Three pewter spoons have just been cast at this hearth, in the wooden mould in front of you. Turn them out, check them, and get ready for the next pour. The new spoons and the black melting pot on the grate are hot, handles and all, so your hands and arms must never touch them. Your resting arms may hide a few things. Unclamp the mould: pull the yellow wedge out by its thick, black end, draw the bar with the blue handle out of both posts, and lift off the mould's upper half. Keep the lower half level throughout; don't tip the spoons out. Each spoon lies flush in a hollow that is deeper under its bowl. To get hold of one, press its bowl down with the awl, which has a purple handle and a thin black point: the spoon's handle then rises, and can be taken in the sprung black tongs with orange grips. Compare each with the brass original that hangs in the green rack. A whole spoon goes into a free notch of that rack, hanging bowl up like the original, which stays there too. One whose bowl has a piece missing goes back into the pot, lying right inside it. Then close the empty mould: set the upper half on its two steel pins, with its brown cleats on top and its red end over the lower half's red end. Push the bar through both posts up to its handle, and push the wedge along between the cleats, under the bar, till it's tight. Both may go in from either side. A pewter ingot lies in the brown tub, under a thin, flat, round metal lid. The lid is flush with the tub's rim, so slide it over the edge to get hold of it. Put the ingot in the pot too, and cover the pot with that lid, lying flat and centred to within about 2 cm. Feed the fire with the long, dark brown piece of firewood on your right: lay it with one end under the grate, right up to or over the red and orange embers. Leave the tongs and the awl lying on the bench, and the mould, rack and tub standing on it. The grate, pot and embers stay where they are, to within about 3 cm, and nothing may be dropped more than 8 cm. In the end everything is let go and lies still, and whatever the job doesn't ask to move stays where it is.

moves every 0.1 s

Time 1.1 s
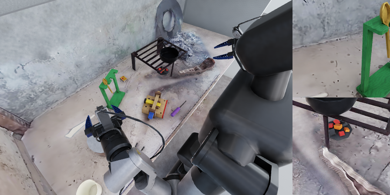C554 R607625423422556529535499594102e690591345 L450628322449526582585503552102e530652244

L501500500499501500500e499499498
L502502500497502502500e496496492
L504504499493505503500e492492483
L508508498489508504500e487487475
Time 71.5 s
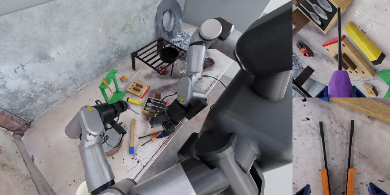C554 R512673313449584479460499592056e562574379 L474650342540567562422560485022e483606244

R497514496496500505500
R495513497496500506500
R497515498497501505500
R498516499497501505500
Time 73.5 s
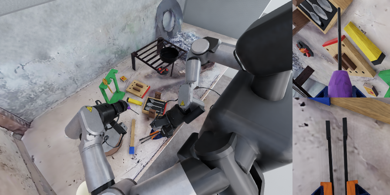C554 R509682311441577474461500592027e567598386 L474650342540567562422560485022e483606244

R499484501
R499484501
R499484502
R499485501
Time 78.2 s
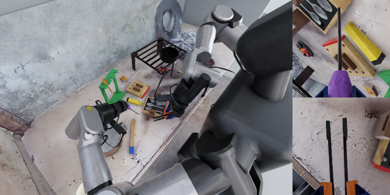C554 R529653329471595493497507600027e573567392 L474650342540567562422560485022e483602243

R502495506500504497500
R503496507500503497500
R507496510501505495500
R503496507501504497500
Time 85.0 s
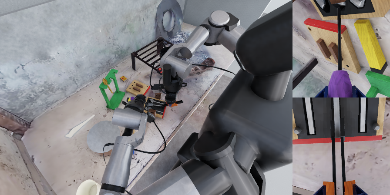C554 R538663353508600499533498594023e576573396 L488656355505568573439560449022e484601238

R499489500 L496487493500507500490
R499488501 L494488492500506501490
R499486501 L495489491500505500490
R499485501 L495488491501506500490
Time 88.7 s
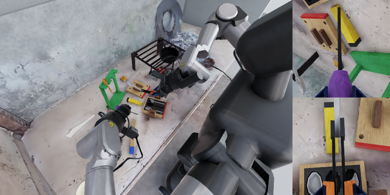C554 R510652365443580522535499594023e583569400 L473645333513568572433560456022e491582224

R489504504503499508490
R490505504503500508490
R490505503503500508490
R491506503503499508490
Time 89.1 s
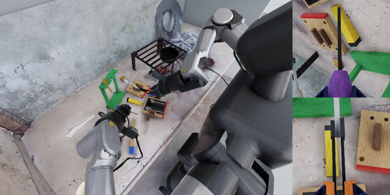C554 R504652367433570525535499594023e582574401 L473645333513568572433560456022e491582224

R490505504503499508490
R490505504502500508490
R489505504502500508490
R489506505503500508490
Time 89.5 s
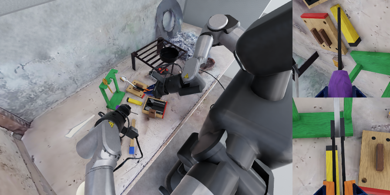C554 R498653369424559527534500594023e581579401 L473645333513568572433560456022e491582224

R489505505503500509490
R489505505503500508490
R489506505503500508490
R488505505503500509490
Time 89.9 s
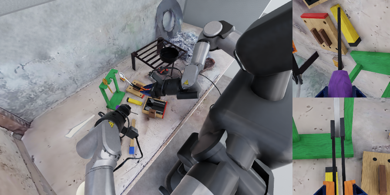C554 R493653372417546530534500594023e580586401 L473645333513568572433560456022e491582224

R489506505503501508490
R490506505503501508490
R494504502501500505490e504520501
R495505502501500503490e506520501
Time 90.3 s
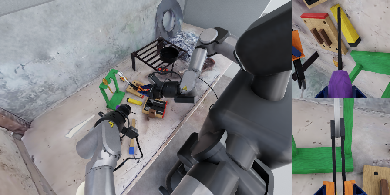C554 R489654374413537532534500594023e580593400 L473645333513568572433560456022e491582224

R492502503501500506490
R493503503502500506490
R494505502502500504490
R493504502501500504490
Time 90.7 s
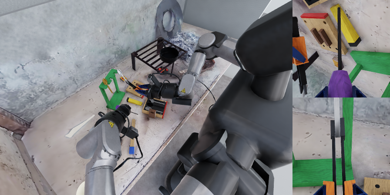C554 R485654375410528533535501594023e581599399 L473645333513568572433560456022e491582224

R494503502501500505490e505519498
R495503501501500504490e507519499
R496505501500500503490
R495502500501500503490
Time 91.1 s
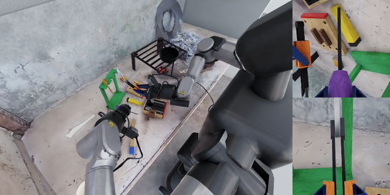C554 R483654376408523533535501594023e582604399 L473645333513568572433560456022e491582224

R496502500501500503490
R496502500501500503490
R497503500501500502490e505512498
R497503499501499502490e506513499
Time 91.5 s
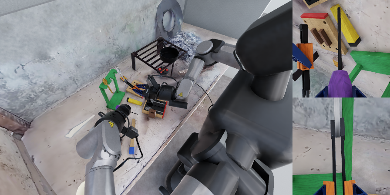C554 R481654377408517534534500594023e583607397 L473645333513568572433560456022e491582224

R498503500
R498502500500500502490
R497500499
R497502500500500502490
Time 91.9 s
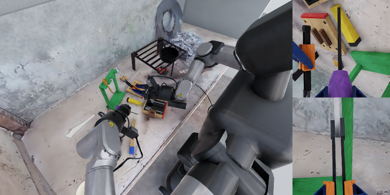C554 R480655377407515534534501594023e583609397 L473645333513568572433560456022e491582224

R496501500501500503490
R497503499
R497503499501499502490e504510497
R497501500501499503490e505511498
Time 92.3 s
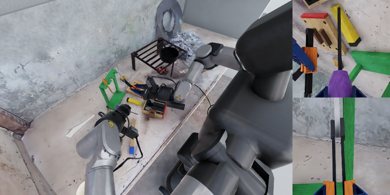C554 R478654378406511534534501594023e584611396 L473645333513568572433560456022e491582224

R498503501
R499502499
R499500498
R499500497
R500500497
R500501498
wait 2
R500501498
R500501498
hold
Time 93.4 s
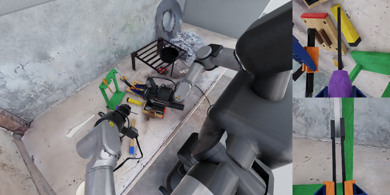C554 R478655378406510534534501594023e584613396 L473645333513568572433560456022e491582224

hold
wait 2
R494499502
R489499504
R491497504
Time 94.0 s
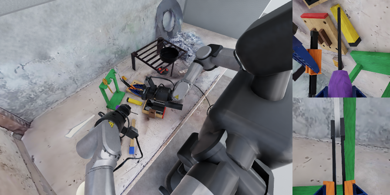C554 R476655379406510533534501594023e583613395 L473645333513568572433560456022e491582224

R492497503
R491499503
R491498504
R491499503
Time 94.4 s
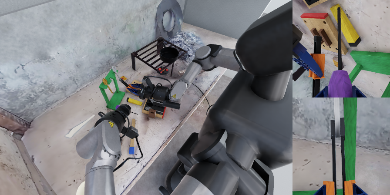C554 R472655380406510533534501594023e582613394 L473645333513568572433560456022e491582224

R492499503
R493500502
R496502502
R498504501
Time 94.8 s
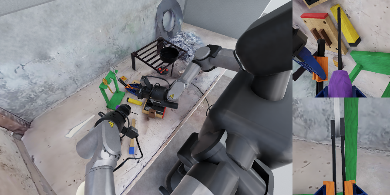C554 R470656381406510534534501594023e581613393 L473645333513568572433560456022e491582224

R500502501500499500514
R500501500
hold
R500500501500501500488
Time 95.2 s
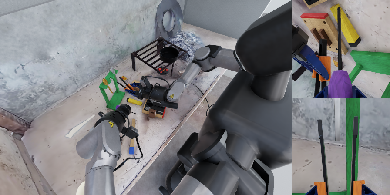C554 R470656380406510533533501594036e581613393 L473645333513568572433560456022e491582224

R500500501500501500487
R500500501500500500491
hold
R501499502
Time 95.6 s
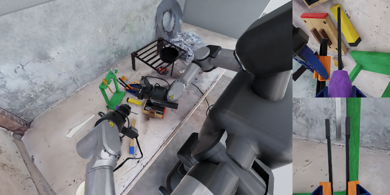C554 R470657380406510533533501594029e581613393 L473645333513568572433560456022e491582224

R501499502
R500500502500500500506
hold
R506500500
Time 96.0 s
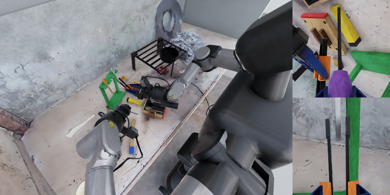C554 R470657380406510532533502594028e581613393 L473645333513568572433560456022e491582224

R512500498
R515501497
R515501497
R514501496500501499504
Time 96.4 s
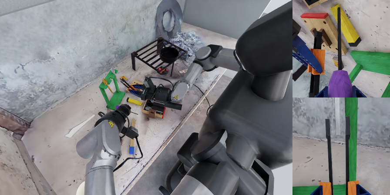C554 R476656378406510533533502594028e583613395 L473645333513568572433560456022e491582224

R514501495500501498500
R509501497
R509501498499500495500
R512501497497500491500
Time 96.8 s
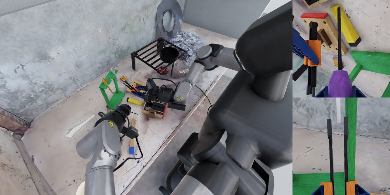C554 R480658377407515533533501594026e584613396 L473645333513568572433560456022e491582224

R507496498498500495500
R506496497499500496500
R511500496498500492500
R512498494497500491500
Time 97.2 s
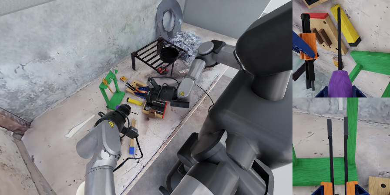C554 R484659374409526532533501594026e585609398 L473645333513568572433560456022e491582224

R512496494497500492500
R512496493497500492500
R512497494497500492500
R506496497499500496500
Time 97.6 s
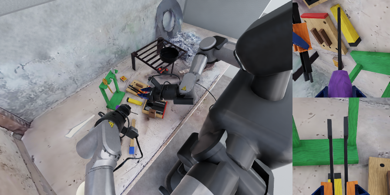C554 R489658371413539530533501594026e585604400 L473645333513568572433560456022e491582224

R506497498499500495500
R511499496498500492500
R511496494497500492500
R511497494497500491500
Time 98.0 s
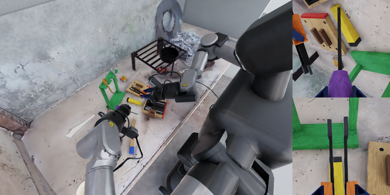C554 R493659369418549529533501594026e585600401 L473645333513568572433560456022e491582224

R506496497499500496500
R506496497499500496500
R511500495497500492500
R506496497498500496500
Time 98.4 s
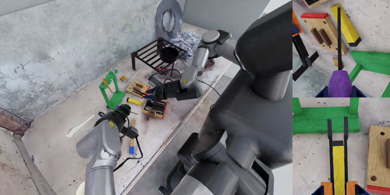C554 R497659366423559526533501594026e584597402 L473645333513568572433560456022e491582224

R506496497499500496500
R511499496498500492500
R506497497499500495500
R505496497499500496500
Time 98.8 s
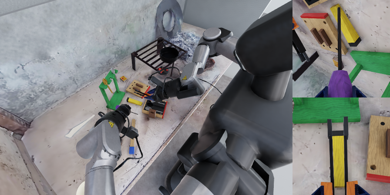C554 R501659365429566525533500594026e583594402 L473645333513568572433560456022e491582224

R511499495498500492500
R511497493497499491500
R510497494497500492500
R511497494497500492500
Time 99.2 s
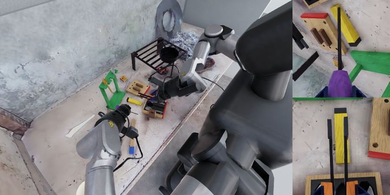C554 R506660362437575522533501594026e582590402 L473645333513568572433560456022e491582224

R511498495498500491500
R511497495498500492500
R511497494497500492500
R511498494497500491500
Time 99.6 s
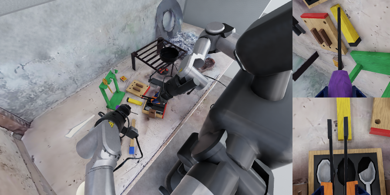C554 R512660359448583518533500595026e581587401 L473645333513568572433560456022e491582224

R510498495498500491500
R505498497499500495500
R505498496498500496500 L504503504
R511500494497500493500 L508506507500498500490
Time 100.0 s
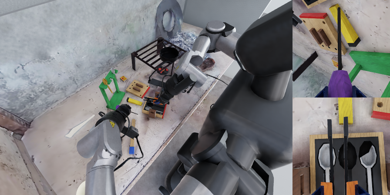C554 R515660357457589515533500594026e580585400 L473646334512568572433560456022e491583224

R512499494498500491500 L511507510
R511498494498500491500 L510507510500499500490
R505498496498500495500 L507504507
R506499496498500495500 L508504507500499500490
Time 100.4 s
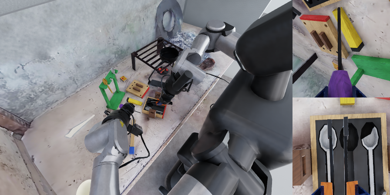C554 R520660354468594511533500594026e579584399 L477648337510568573435560453022e489584225

R511500494498500492500 L508506508
R512499493497499491500 L511506510501499500490
R511498493497499492500 L510506510501498500490
R507499496499500495500 L508504507
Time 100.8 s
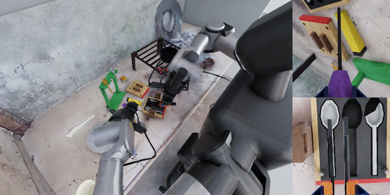C554 R525660352479597508532500595026e577584398 L480651340508568573436560452022e489586227

R506499496499500495500 L507504506500499500490
R509499495498500494500 L507505507
R507499496498500495500 L508504507
R507499496498500495500 L507504506500499500490
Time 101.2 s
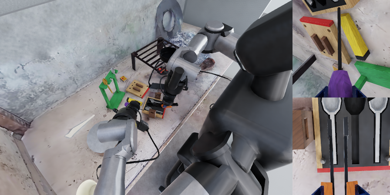C554 R528660350487599505532500595026e576584397 L482653343507568573437560450022e487588228

R507499496498500494500 L507504506
R507500496499500495500 L507504506
R506500497499500496500 L506503505500499500490
R506499497499499496500 L505503504
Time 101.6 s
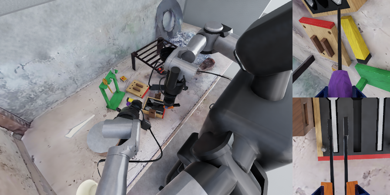C554 R531661348494600503532499595026e575584396 L484654345505568573438560449022e487591230

R505499497499500496500 L505503504
R504499497499500496500 L505503504
R504499498499500497500e498494499 L505503503500499500490
R503499498499500498500e499493499 L504502503
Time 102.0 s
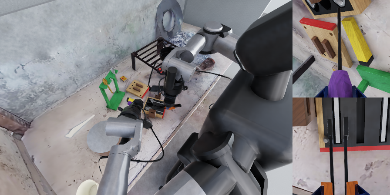C554 R533661346499600501532500595026e574584395 L485655346504568573438560449022e486592231

R503499500499500498500 L504503502
R502499500 L503502502
R503500500500500498500 L503502502
R504500500500500497500 L503502502
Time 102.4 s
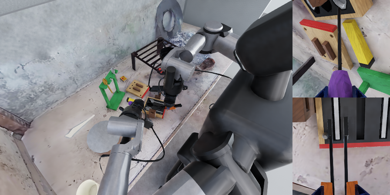C554 R534661346501600500532500595026e574583395 L486656347504568573438560448022e486594231

R504500499 L504502503500499500490
R504499498499500498500 L504502503
R504499498499499497500 L504502503
R504500498499499497500 L503503502
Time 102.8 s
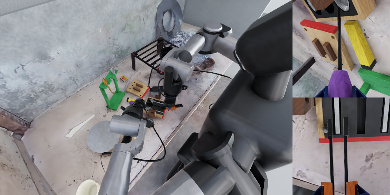C554 R535661346505600499532500595026e573583395 L487656348503568573439560448022e486596232

R504500498499500497500e498494498 L503503502
R504500498e498493498 L504503502500499499490
L503502501
L502501500
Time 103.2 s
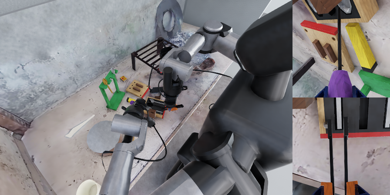C554 R536661345507600498532500595026e573582394 L488657349503568574440560447022e486597232

hold
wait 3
R500502500500500499500 L501504501
R499504500 L502508502
R499505500499500499500 L501509502
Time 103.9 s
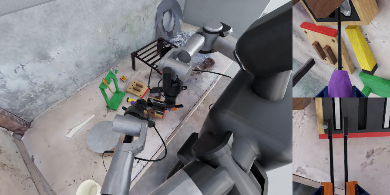C554 R536661345507600498532499595026e573582394 L488658349503567574439560448022e486598233

R499506500 L500508501
R499506500500500499500 L500507500
R499506500 L500506500
R499507500500500498500 L500505500
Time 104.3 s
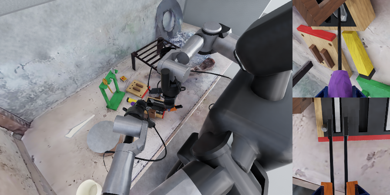C554 R536663345508600498532499595026e572583394 L489661350503568573440560447022e486600233

R499507500 L500505500
R500504499 L500505500
L500505500
L500504500
